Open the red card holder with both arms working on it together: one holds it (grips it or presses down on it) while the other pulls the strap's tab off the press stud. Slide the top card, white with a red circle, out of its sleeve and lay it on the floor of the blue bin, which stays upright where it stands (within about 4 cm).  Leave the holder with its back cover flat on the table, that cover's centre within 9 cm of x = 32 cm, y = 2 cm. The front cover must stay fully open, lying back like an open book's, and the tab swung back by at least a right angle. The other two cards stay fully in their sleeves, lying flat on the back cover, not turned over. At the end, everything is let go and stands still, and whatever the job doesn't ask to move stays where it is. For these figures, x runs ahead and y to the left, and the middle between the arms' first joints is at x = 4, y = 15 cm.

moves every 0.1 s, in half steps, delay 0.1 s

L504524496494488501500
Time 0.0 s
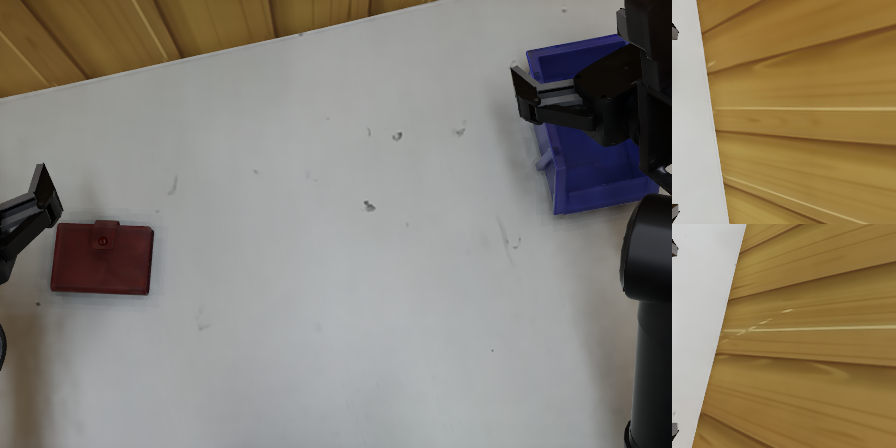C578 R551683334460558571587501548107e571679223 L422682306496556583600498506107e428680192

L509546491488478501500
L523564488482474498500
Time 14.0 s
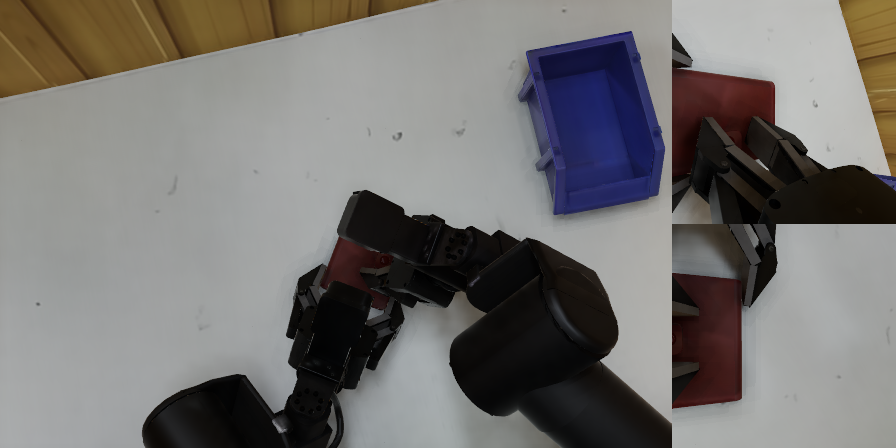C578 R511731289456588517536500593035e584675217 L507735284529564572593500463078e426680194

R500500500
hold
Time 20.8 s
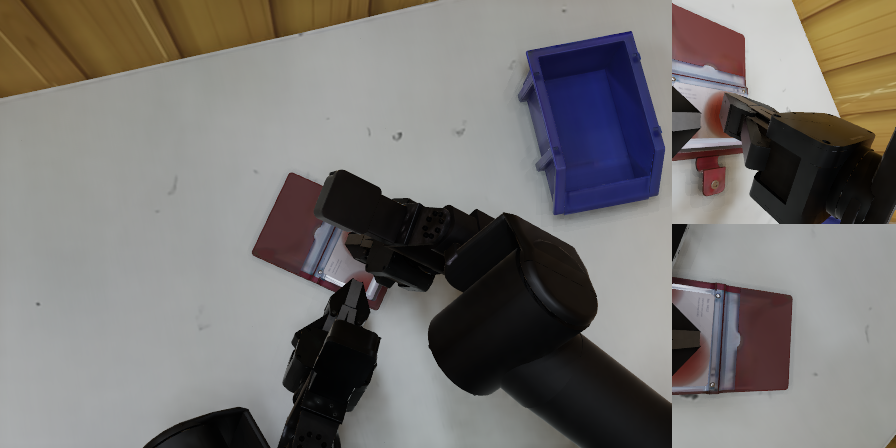C578 R506727293455588516536501593000e582675225 L506725280526555579593509464000e422679191

R494506503 L518510504501500492500
R494504503 L516506503501500494500
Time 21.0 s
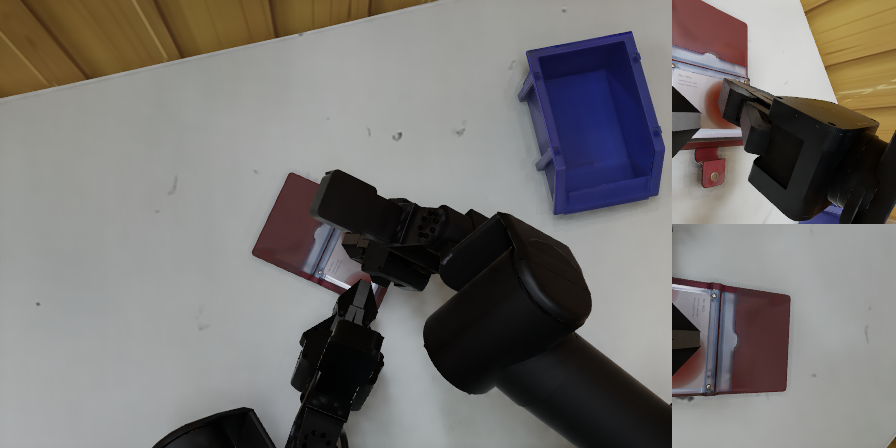C578 R505728293455588516536501593000e581676226 L508727280527554579593506464000e423679191

R496502504 L514504505501500494500
R496502504 L514502505503502494500
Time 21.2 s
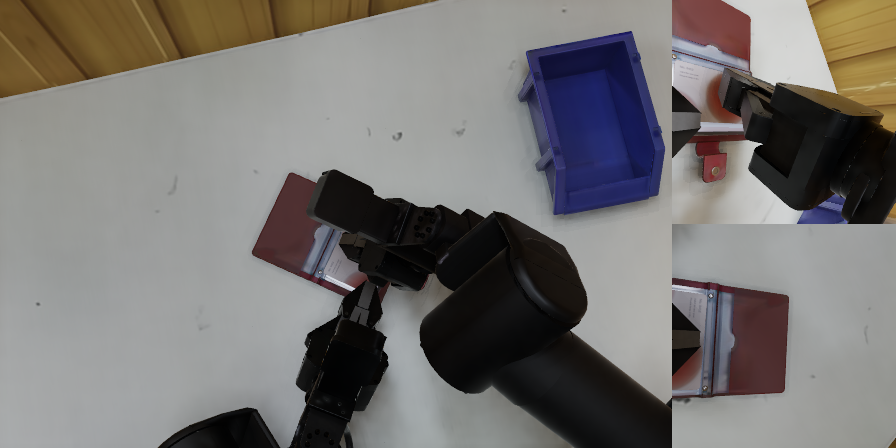C578 R504729293455588516536501593000e580676226 L510728280528554579593504464000e424679191

R496502504e487506493 L510502505502500496500
R496502504e487506491 L510500503500500496500
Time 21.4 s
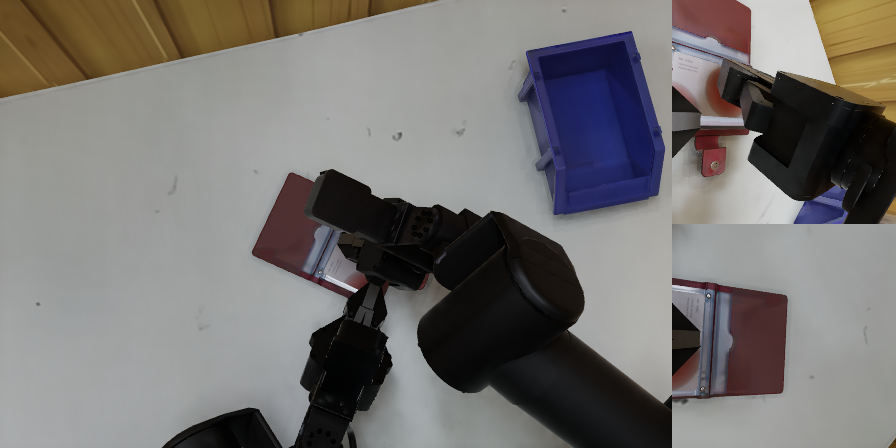C578 R504729294456588517536500593000e579676226 L511729280530554579593502463000e425680191

R496504498 L512500503501500494500
L508500505
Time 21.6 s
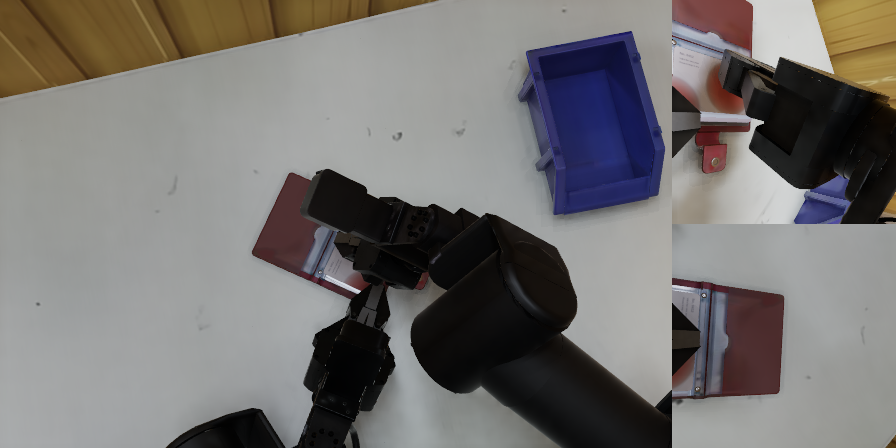C578 R503729293455588516536501593000e578677225 L512730280531554579593500463000e426680191

L504498504
L502496504
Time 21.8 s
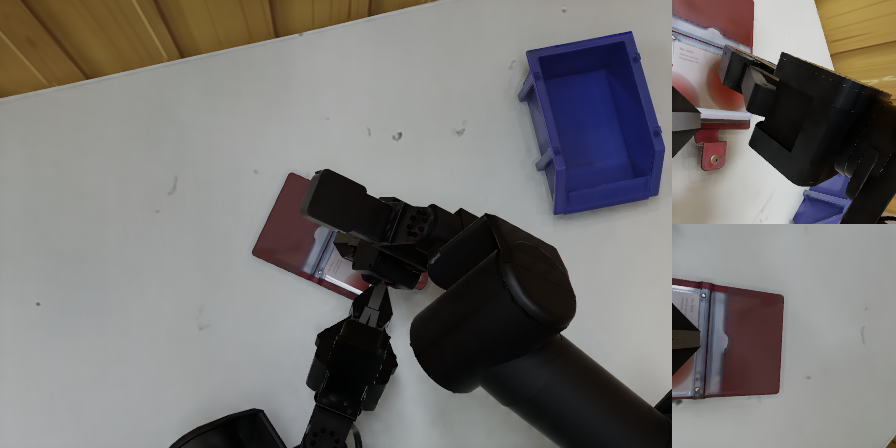C578 R503729293455588516536501593000e578677225 L513730280531553579593500464000e426680191

L502496504
L502496504
L502496504
L500496504
L500496504
L500496504
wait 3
R498510504500506500500
R495518508500512500500
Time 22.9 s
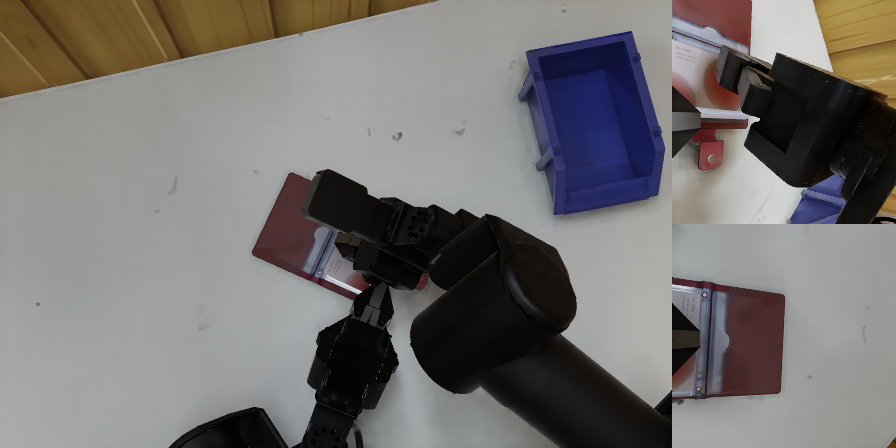C578 R503730294456588518538500593000e577677224 L513730281531553579593500463000e426680191

R494522501500508500500
R496524498
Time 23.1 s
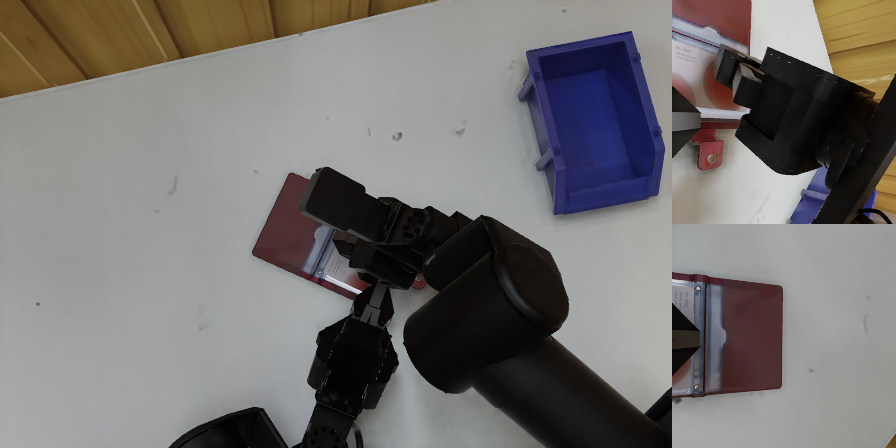C578 R502731294456588519540500591000e576678223 L513730281531553579593500463000e426680191

R494516497
R492514495
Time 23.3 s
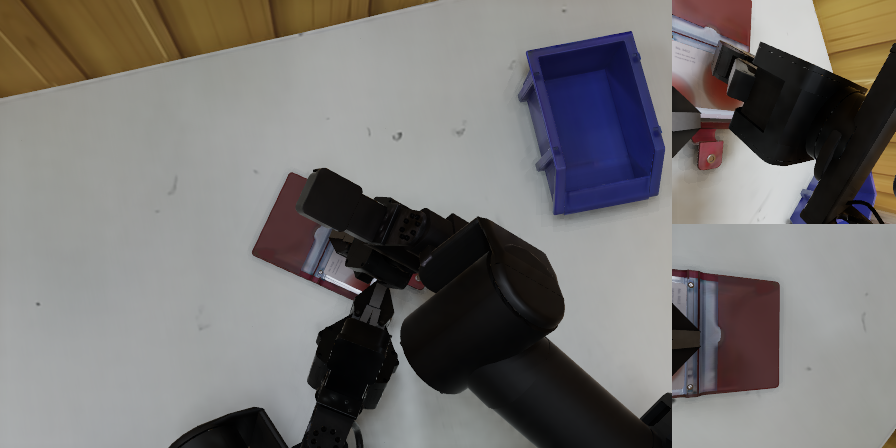C578 R501732295456587521541499591000e574678223 L513730281531553579593500463000e426680191

R490512495
R489512493
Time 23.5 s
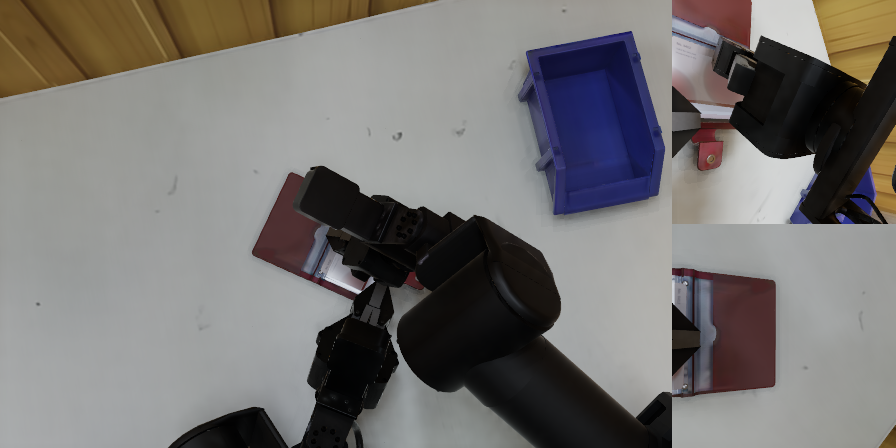C578 R501732296456587521541499591000e574678223 L513730281531553579593500463000e426680191

R495502493
R499492492
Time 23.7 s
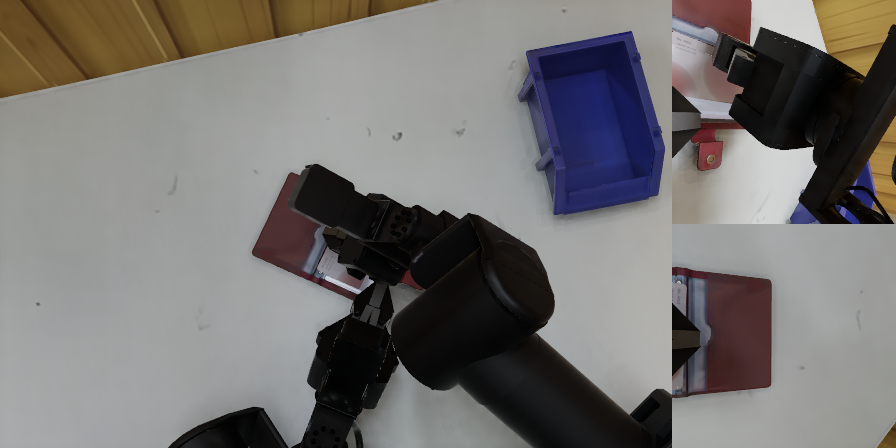C578 R500732296456587521541499591000e573678224 L513730281531553579593500463000e426680191

R511494489
R521496492
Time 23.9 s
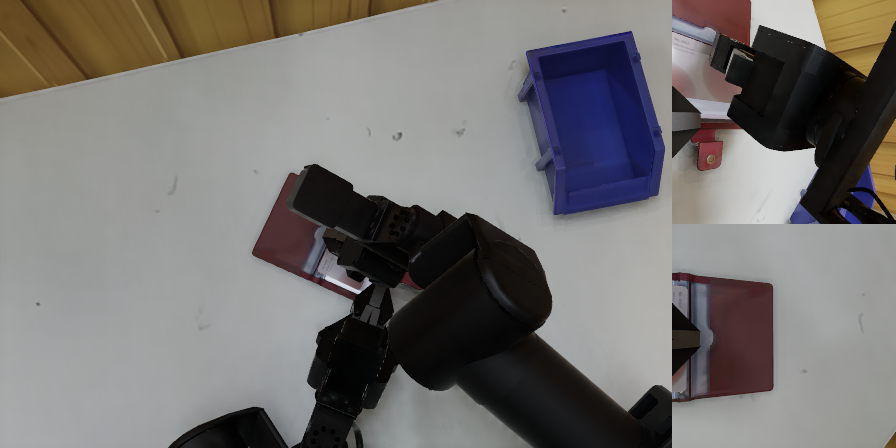C578 R500731295457588520541500591000e574678224 L513729281531553579593500463000e426680191

R515510493
R502518496
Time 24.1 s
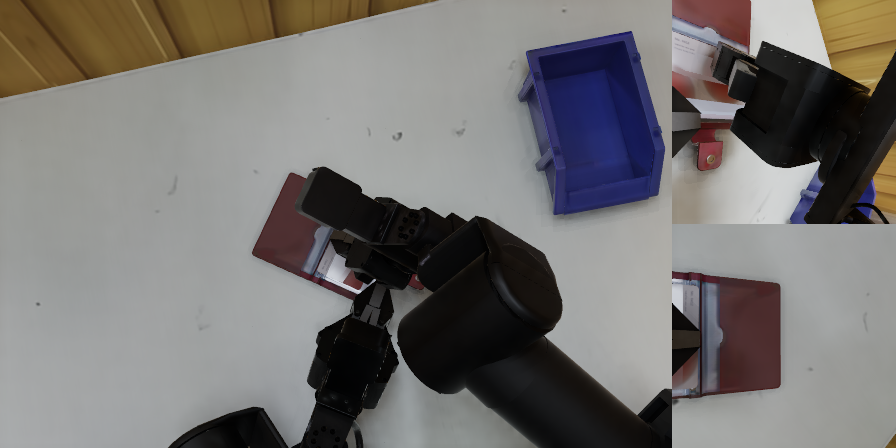C578 R502731295457588520541500591000e575678223 L513729281531553579593500463000e426680191

R496518498
R493514493
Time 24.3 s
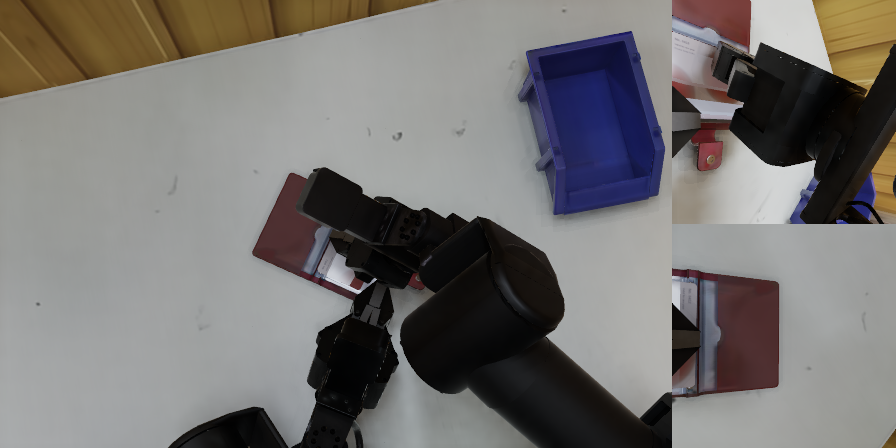C578 R501732295456587521541499591000e574678223 L513729281531553579593500463000e426680191

R491512493
R489512493
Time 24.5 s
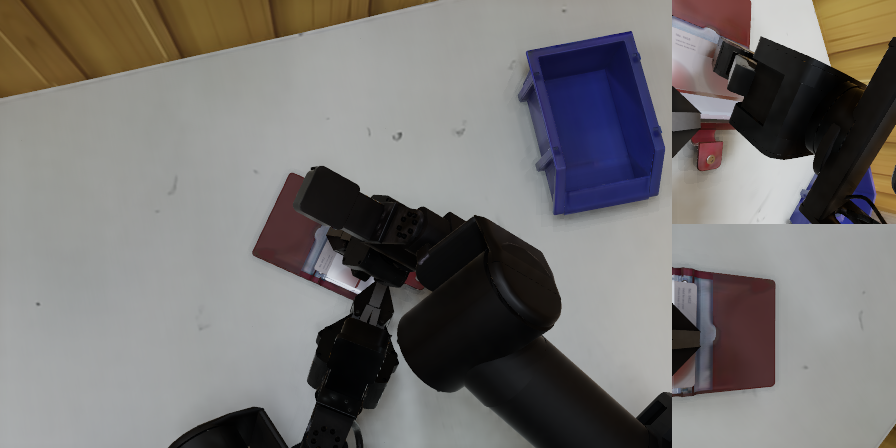C578 R500732296456587521541499591000e573678223 L513729281531553579593500463000e426680191

R490502495496500498540
R494488497496500498540
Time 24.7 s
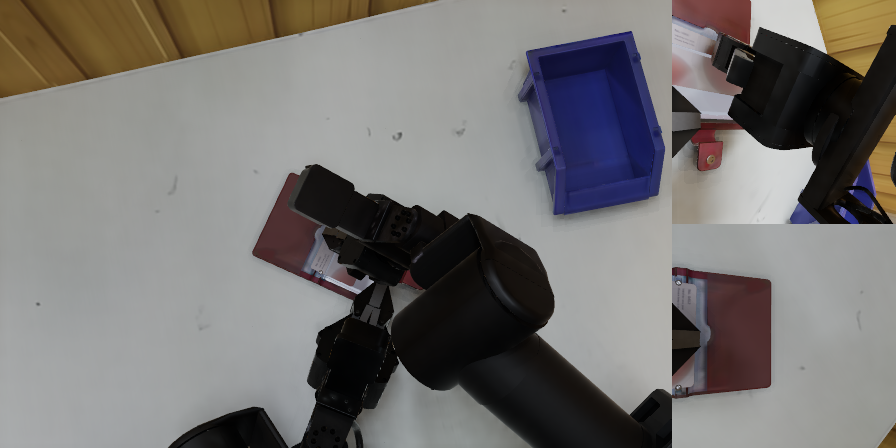C578 R500732296457588521542499591009e572678224 L513729281531553579593500463000e426680191

R496490496496498500540
R498492502500498500540
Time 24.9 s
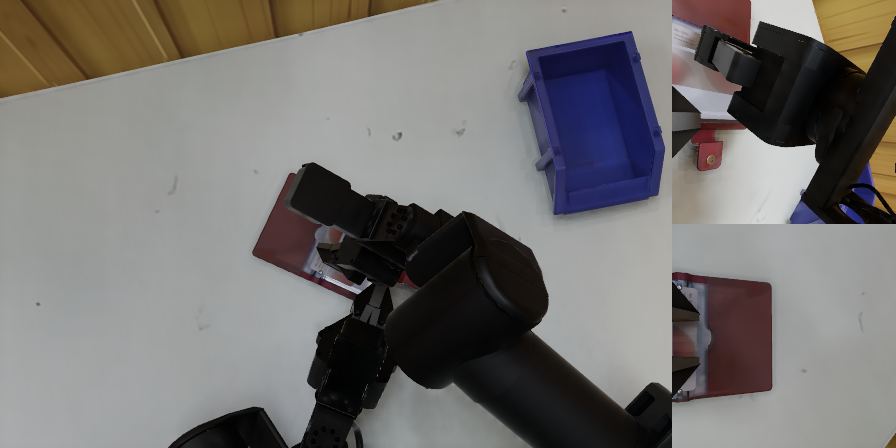C578 R499732295457588519542500591034e572678225 L513729281531553579593500463000e426680191

R498498500500500500540
R498498500500500500540
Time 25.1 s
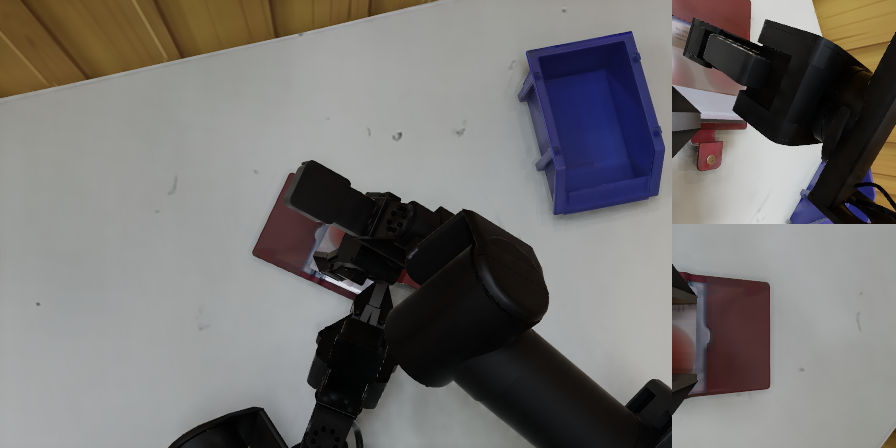C578 R499731296457588519542500591060e572678225 L513729281531553579593500463000e426680191

R498498500500500500528
R498498500500498500514
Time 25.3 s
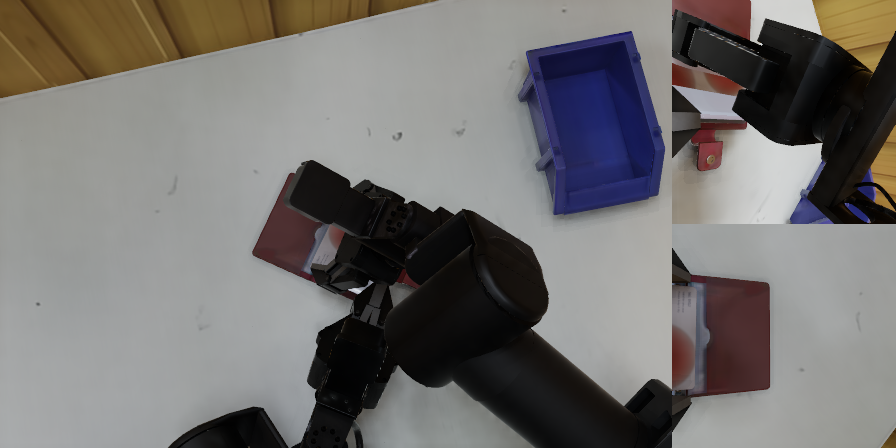C578 R499731296457588519542500591086e572678226 L513729281531553579593500463000e426680191

hold
hold
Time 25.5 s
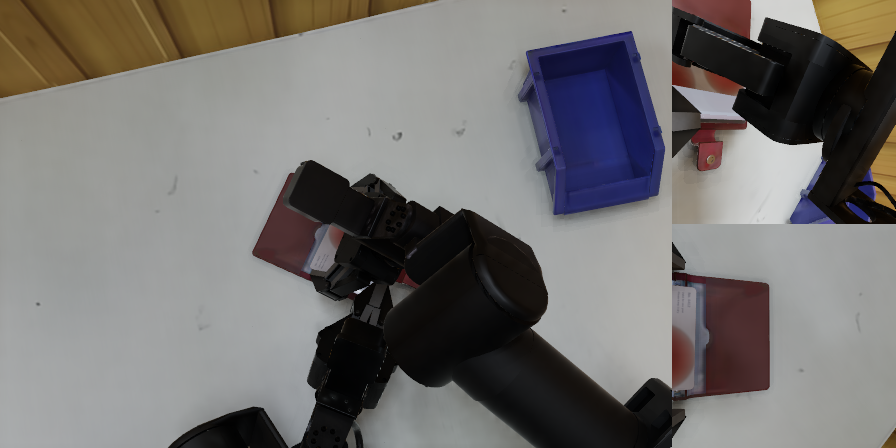C578 R499731296457588519541500591095e572678226 L513729281531553579593500463000e426680191

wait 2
R490506503 L498502500500504500500
R483512507 L496504502500506500500
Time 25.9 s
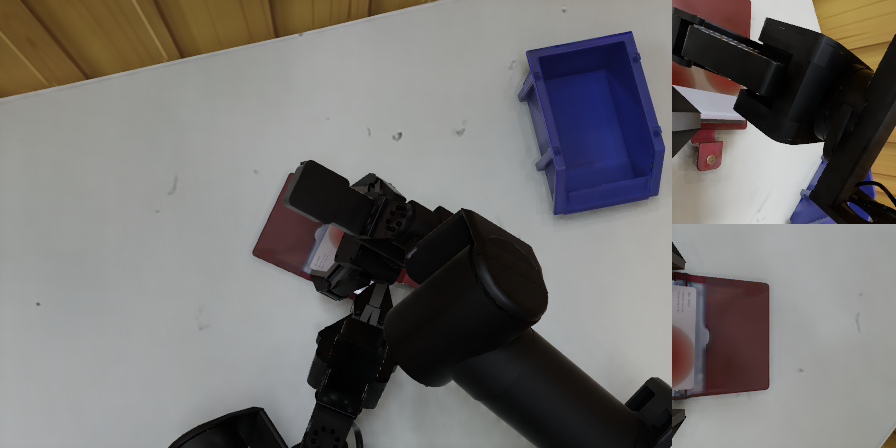C578 R499731296457588519541500591095e572678226 L513729281532553579593500462000e426680191

R483514507 L492506501500506500500
R487512507 L496504500500506500500
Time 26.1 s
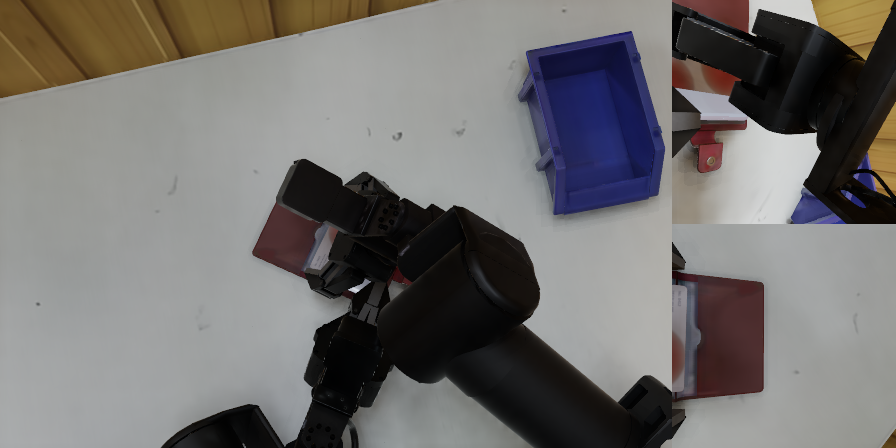C578 R497733297457588519541500591095e570679227 L512730281534553578592500461000e425680192

R490510505 L496504500
R494510503 L500504498
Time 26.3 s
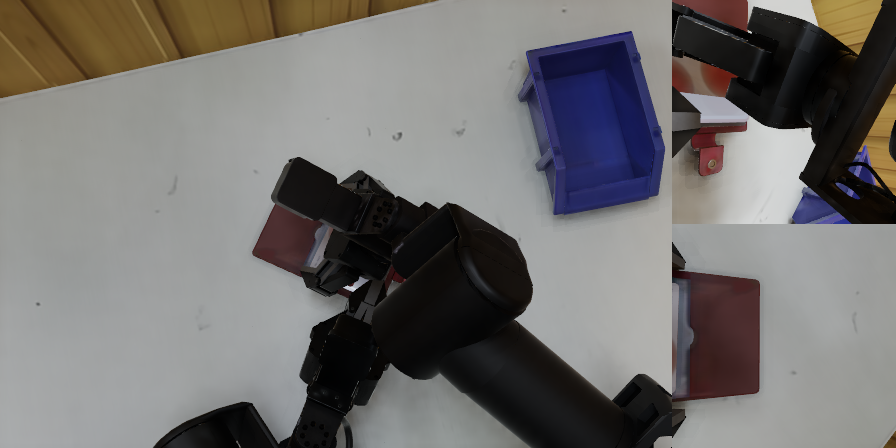C578 R496733297457588519541500591095e569679227 L512730282534552578592500460000e424679192

R496512502 L502506496
R496514502 L502508496
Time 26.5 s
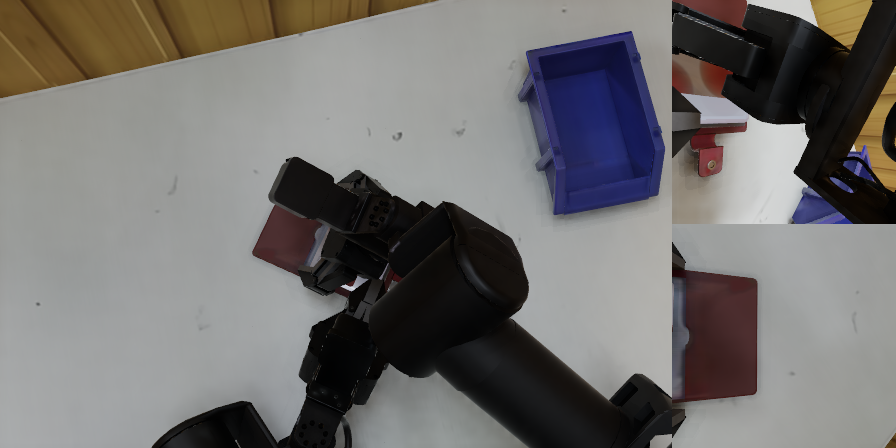C578 R495734297457588519541500591095e569679227 L512730282534552578592500460000e424679192

R496514502 L502508496
R498510502 L500508496
